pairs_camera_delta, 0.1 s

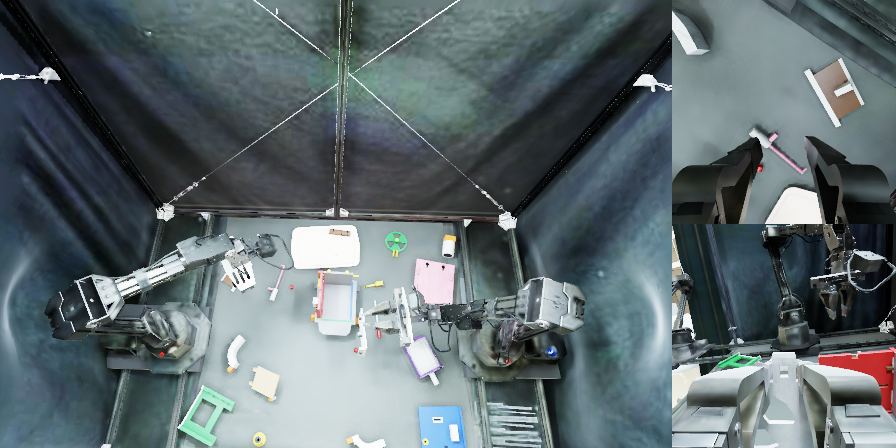R 80 252 1055, -100 4 -8, -8 -82 56, 20. L -270 149 1128, -2 44 90, -48 -79 38, 33. Camera 1254, 2 -44 -90

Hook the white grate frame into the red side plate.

R: position x=-6 y=-19 z=-4 rotation rx=+4.6 ry=-5.0 rz=+3.7 grip=-19 | L: position x=+0 y=+0 z=+0 grip=+1
